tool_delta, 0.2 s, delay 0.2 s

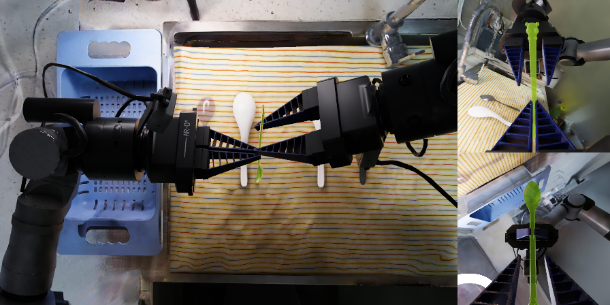R 12 625 40, -90 38 -22, 0 -50 -87, 36. L 1 656 22, 100 0 -1, 0 -50 -86, 6. Camera 870, -5 100 4, 100 5 0

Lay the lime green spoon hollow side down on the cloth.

R501500503500500500464 L500500500500500500494
